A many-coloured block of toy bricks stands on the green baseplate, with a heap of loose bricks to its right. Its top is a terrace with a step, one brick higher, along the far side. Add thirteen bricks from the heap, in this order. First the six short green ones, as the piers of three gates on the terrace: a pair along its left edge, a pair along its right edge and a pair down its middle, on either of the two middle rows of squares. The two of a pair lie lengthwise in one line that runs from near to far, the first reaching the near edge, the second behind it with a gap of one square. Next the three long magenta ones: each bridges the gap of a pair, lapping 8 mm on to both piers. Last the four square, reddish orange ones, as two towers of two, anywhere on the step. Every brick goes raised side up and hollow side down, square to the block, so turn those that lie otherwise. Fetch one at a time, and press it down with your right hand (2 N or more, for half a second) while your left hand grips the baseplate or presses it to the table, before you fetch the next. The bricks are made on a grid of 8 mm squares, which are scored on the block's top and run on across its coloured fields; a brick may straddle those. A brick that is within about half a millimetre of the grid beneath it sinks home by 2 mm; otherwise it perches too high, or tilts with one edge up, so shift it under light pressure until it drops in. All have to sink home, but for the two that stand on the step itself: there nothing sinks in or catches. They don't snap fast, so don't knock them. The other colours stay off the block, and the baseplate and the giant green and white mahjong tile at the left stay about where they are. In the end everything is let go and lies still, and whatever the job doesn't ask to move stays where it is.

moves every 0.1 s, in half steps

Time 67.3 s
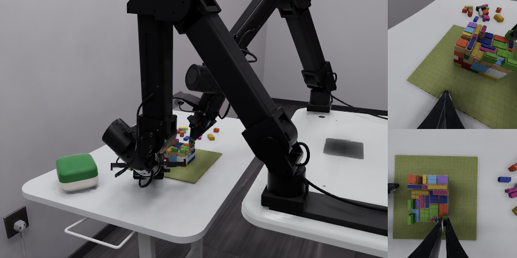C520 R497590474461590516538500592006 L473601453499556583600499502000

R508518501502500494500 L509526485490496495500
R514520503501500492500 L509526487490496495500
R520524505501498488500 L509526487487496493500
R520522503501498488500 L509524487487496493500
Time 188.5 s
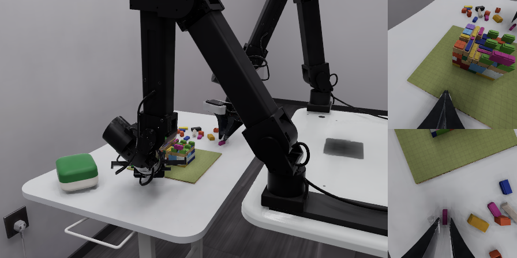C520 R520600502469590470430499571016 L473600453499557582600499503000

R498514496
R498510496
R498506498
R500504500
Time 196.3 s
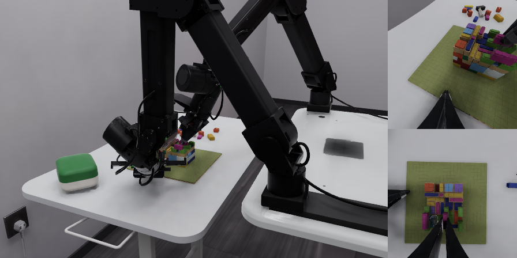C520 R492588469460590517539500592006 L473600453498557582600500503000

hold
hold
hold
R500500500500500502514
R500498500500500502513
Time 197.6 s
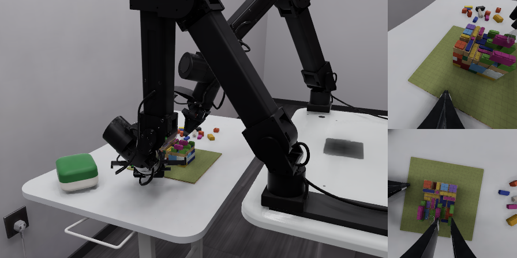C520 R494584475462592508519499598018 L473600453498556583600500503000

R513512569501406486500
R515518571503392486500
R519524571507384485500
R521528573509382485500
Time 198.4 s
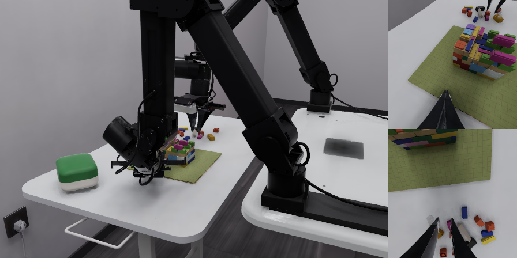C520 R500594506492599487410498544018 L473600453498556583600500503000

R523520546512418493500
R518516533510440495500
R511508515504468498500
R506504506502486498500
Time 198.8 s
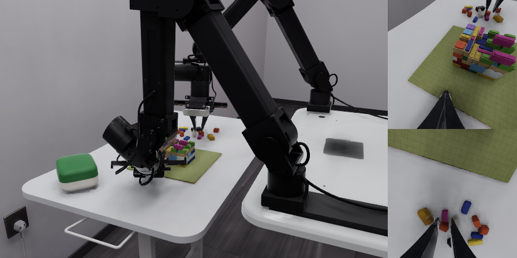C520 R502596512497599490401498513018 L473600453498556583600500503000

R506502500
R506502498
R506502498
R506502498
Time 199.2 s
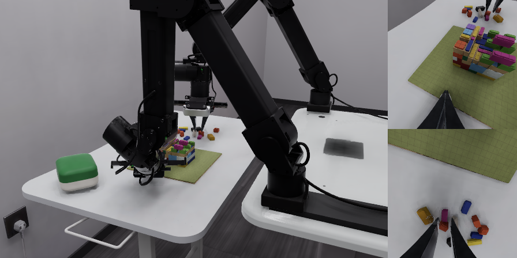C520 R502596512497599490401498511018 L473600453498556583600500503000

R506500498
R504500498
hold
hold
R505506510502510498500
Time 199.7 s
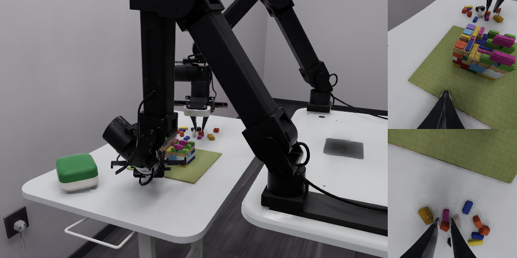C520 R502596512498600490401499512018 L473600453498556583600500503000

R508512524506522498500
R505520520506520500500
R499524512504512500500
R496524504
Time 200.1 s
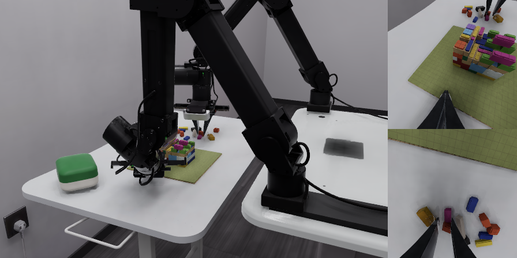C520 R504600514499600493402500520018 L473600453498556583600500503000

R496520502
R496512502
R498508502
R498504504
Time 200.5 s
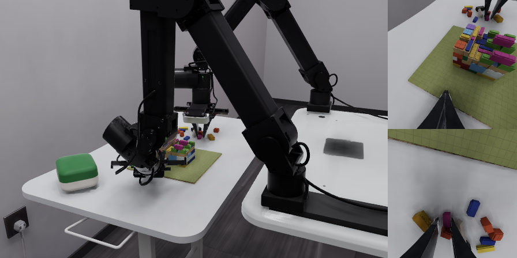C520 R503602514499600493402500520018 L473600453498556583600500503000

R500502504
hold
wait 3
R498500502502500502489
R500500502502500502489
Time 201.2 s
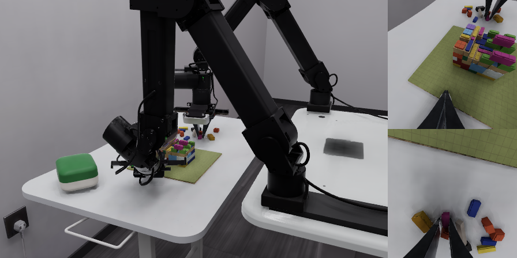C520 R504602514498600493402500520011 L473600453498556583600500503000

R498500502500500500494
hold
hold
hold
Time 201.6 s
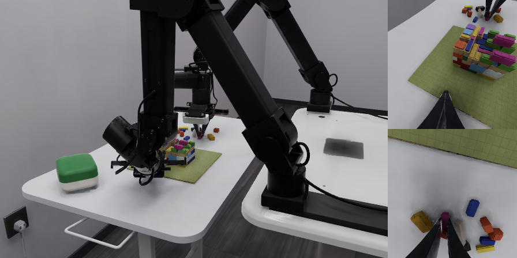C520 R503602514498600493402499520010 L473600453498556583600500503000

R500496500
R500492500
R502486496500506500500
R500482494500512500500
R499484484500538500500
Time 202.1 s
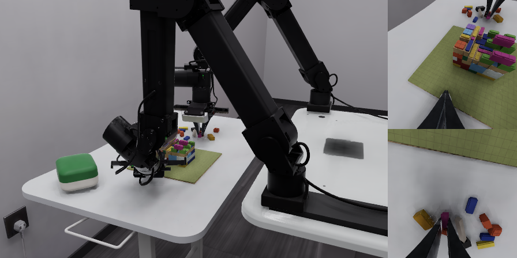C520 R503600514498600494404500527010 L473600453498556583600500503000

R500488472498558500500
R499492460498586500500
R497496454496604500500
R495498456496602502500
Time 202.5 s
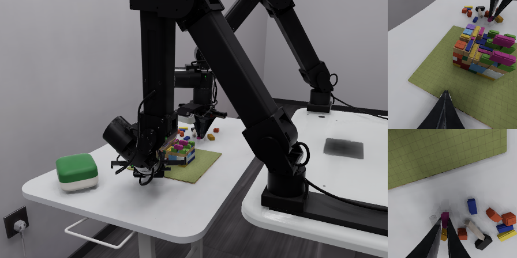C520 R504600507496600495429500571010 L473600453498556583600500503000

R495500462498592502500
R496502476498566502500
R497506486500544502500
R498510494500522500500
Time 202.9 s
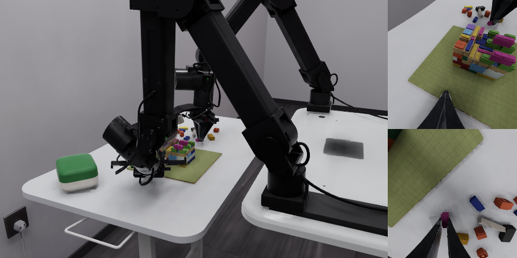C520 R503600502493600497460500592010 L473600453498556583600500503000

R498512498500508500500
R498510498
R498506498
R500504498
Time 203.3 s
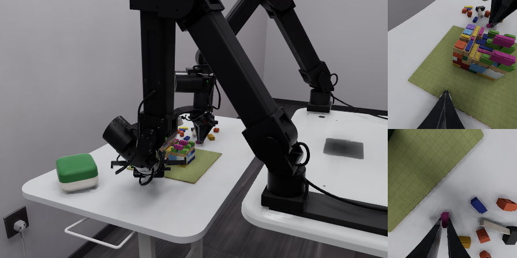C520 R503602502493600497462500593010 L473600453498556583600500503000

hold
hold
hold
R500502498500500500524
R500502500500500500524
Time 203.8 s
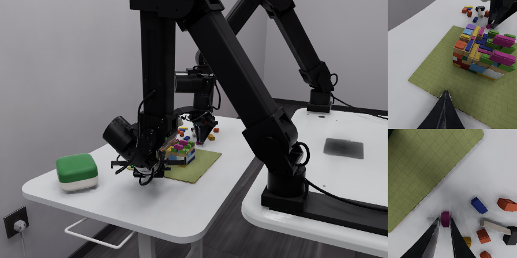C520 R503602502493600497462500593024 L473600453498556583600500503000

R500502500500500500515
hold
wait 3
R500494500
R500490500
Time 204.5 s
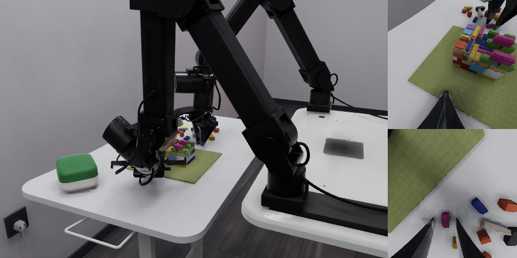C520 R503602502494600497462500593032 L473600453498556583600500503000

R500482500
R498476500500498500500
R496474498500480502500
R498478496500462502500
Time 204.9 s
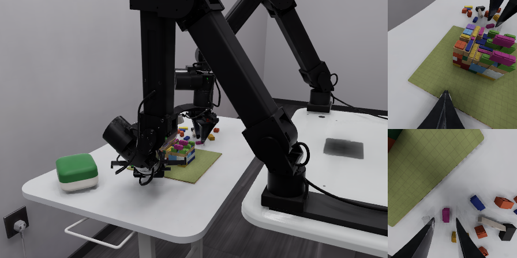C520 R504599502494600497456500590032 L473600453498556583600500503000

R500482496500434502500
R498484494500414504500
R498488494498398504500
R498488494498392504500
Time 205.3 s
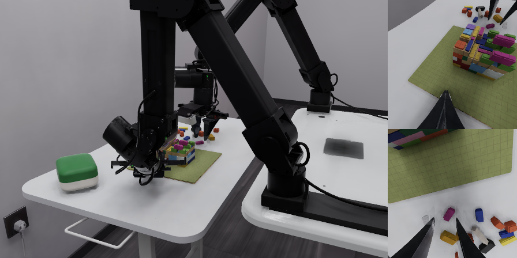C520 R504598501495600494417499555032 L473600453498556583600500503000

R499488492498390502500
R499490492498390500500
R502494494498396500500
R506498494498402498500
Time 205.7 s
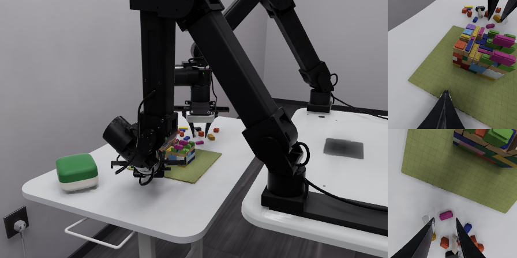C520 R502597500499600491400498494032 L473600453498556583600500503000

R506498494498424498500
R504496496498444498500
R504496498498470498500
R504498498498486498500
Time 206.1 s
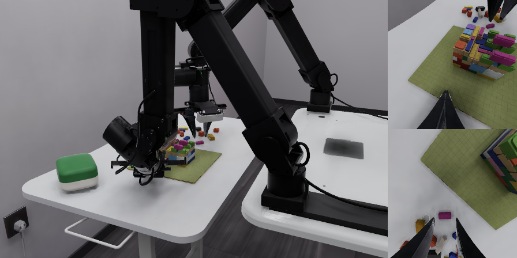C520 R503596500502600491407499464032 L473600453498556583600500503000

R504498498
R504498498
R504498498
R504498498
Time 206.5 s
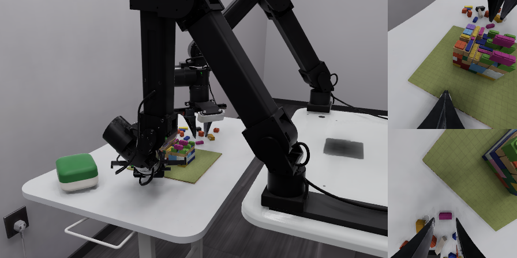C520 R503596500503600490407499463032 L473600453498556583600500503000

hold
hold
hold
hold
R498504500517500507500
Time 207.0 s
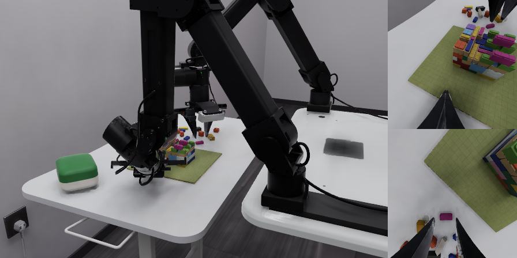C520 R503596500503600491407499462032 L473600453498556583600500503000

R498510502533500514500
R498516502550502521500
R494514506556504524500
R493512509550504523500
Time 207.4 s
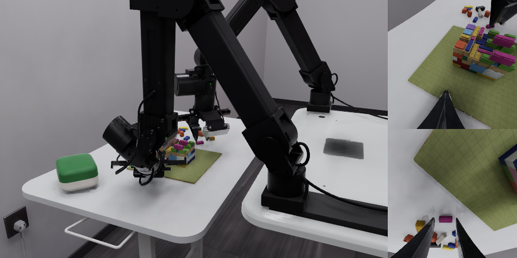C520 R504599499492598519408500460032 L473600453498556583600500503000

R495512512539506519500
R497508512523506512500
R495502508513504507500
R495504508506502504500
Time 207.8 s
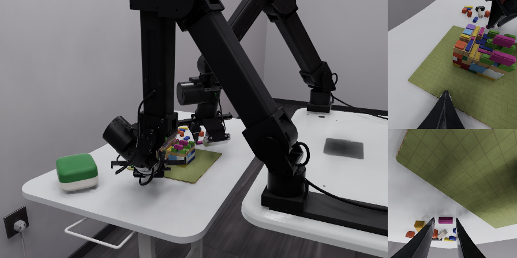C520 R503601500487594531408500462032 L473600453498556583600500503000

R497506508
R496506506
R497506508
R499506508
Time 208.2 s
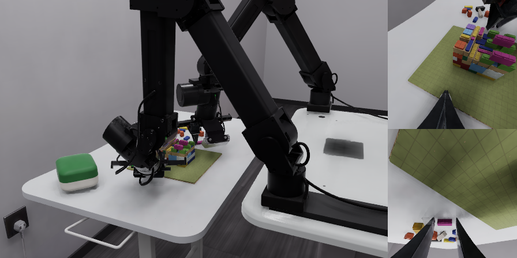C520 R503602500487594531408500462032 L473600453498556583600500503000

R499504508
R498502506
R498502506
R498502506
R498500506
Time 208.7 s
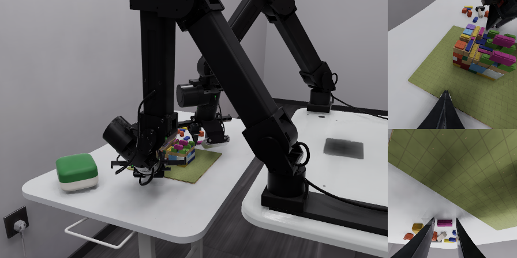C520 R503602500487594532407500462032 L473600453498556583600500503000

R498500504
hold
hold
hold
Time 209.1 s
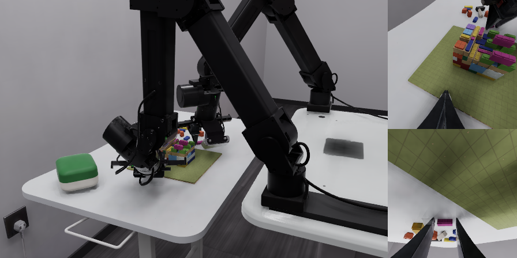C520 R503602501486593533407500462032 L473600453498556583600500503000

R500500500500500500485
R500500500500500500485
R500500500498500500491
hold
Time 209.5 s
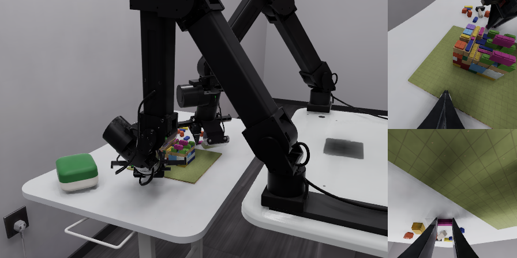C520 R503602501486593533407500462022 L473600453498556583600500503000

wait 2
R502498498500500500506
R502492498
R500486498496502498500
R500480496494504496500
R493470486479510493500
R490466479465518490500
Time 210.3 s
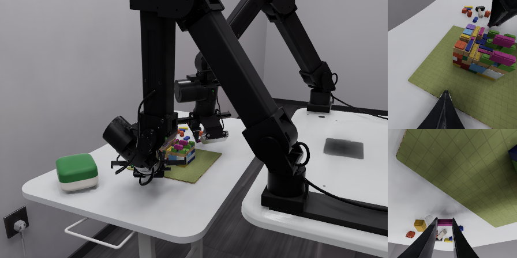C520 R502599499491596525406500465022 L473600453498556583600500503000

R490462469447526486500
R491462461437532484500
R491460453429534485500
R489460451425534487500
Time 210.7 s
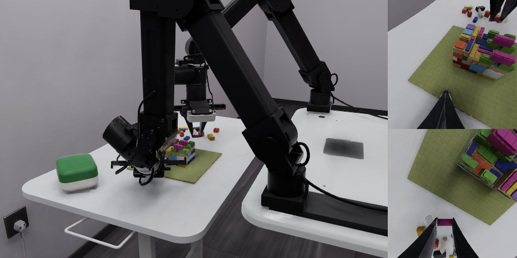C520 R500593493501599486401499486022 L473600453498556583600500503000

R488458447423534493500
R484456447422536500500
R482454445422536505500
R478452445420534510500
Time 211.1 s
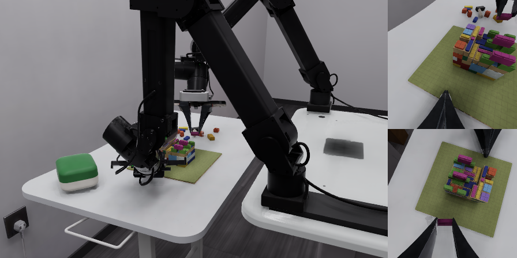C520 R499587485494582443401500511022 L473600453498556583600500503000

R476450446421534516500
R472448446423534519500
R473452454433530521500
R471456460441526522500
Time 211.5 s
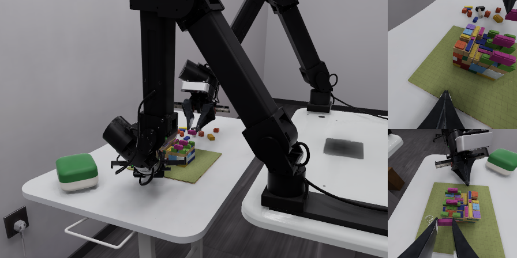C520 R496583477472550418406500533022 L473600453498556583600500503000

R476470474461516517500
R483486481475508512500
R491502489488502507500
R497510492494500504500
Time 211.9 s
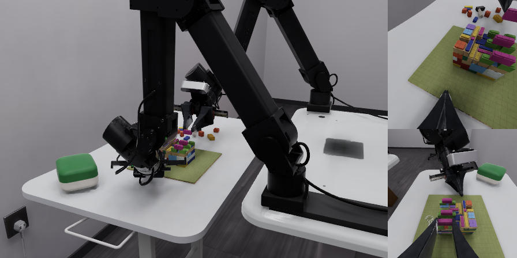C520 R494582475463537415408499539022 L473600453498556583600500503000

R498512494
R498514494
R498508494
R498504494
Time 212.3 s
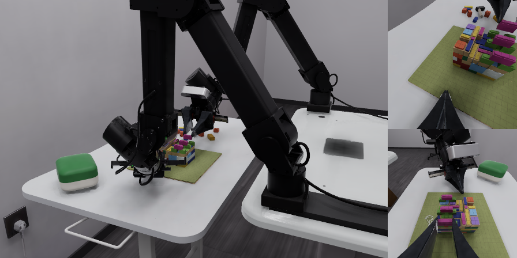C520 R494586475463537415408499539022 L473600453498556583600500503000

R498498496
R498496496
R498494494
R498494494
R498494496
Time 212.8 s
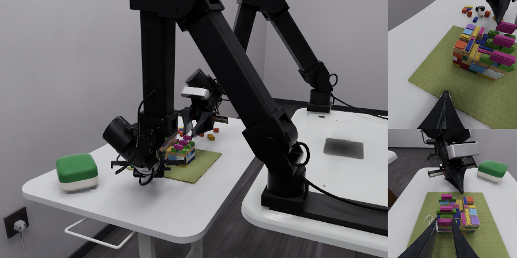C520 R494586475463536415408499539022 L473600453498556583600500503000

R498494496
R498494496
R500496496
hold
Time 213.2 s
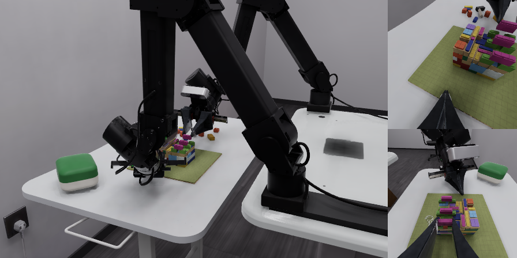C520 R494585474463535414408499539022 L473600453498556583600500503000

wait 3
R502504502 L500508500
R502508502 L500514500
R502508502 L502518496498500498500
R502508502 L504520494496498496500
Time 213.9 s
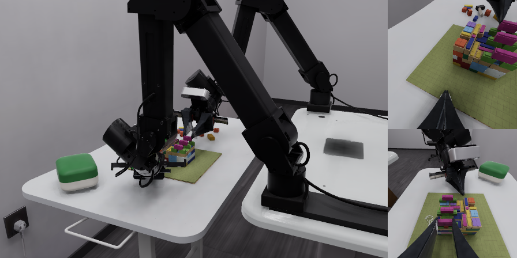C520 R494586474464535414408499539022 L473601453498556583600499502000

R500506502 L505522490492496495500
R500506502 L507528485487494493500
R500510502500502496500 L505528486488494495500
R502514504502504494500 L505526486488494495500
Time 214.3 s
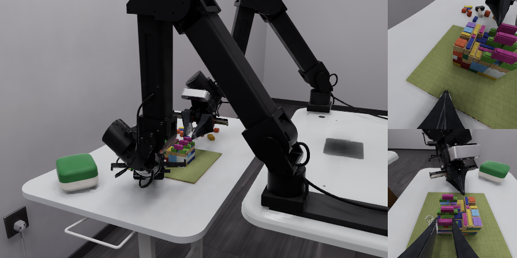C520 R494587474464535413408499538022 L473601453499556583600499502000

R504522506505506490500 L505526486490496495500
R507530508507506487500 L505526486490496495500
R507530510507506487500 L507526485488494495500
R507530508507506489500 L507526485488494495500
